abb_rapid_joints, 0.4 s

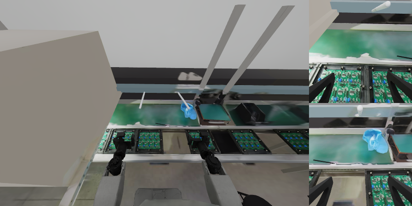R joints 30 -4 -3 125 -5 -25 0, 453 -251 213, 94 -1 -34, -1 -100 0, 89. L joints -30 2 4 -125 4 25 0, 449 255 209, 94 3 -35, 3 -100 1, 89. Torso joints -202. Base. Camera 159 58 827, 72 -1 -70, 0 -100 1
T_ROB_R: MoveAbsJ [30.0,-3.8,-3.1,125.2,-4.8,-25.1,0.0], vmax, fine, tool0;
T_ROB_R: g_MoveTo 89.5;
T_ROB_L: MoveAbsJ [-30.5,2.4,3.6,-125.4,4.2,25.4,-0.4], vmax, fine, tool0;
T_ROB_L: g_MoveTo 88.9;
Set_torso [-201.8];
Set_base [0.0,0.0,0.0];

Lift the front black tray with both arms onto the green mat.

Set_base [16.9,10.9,0.1];
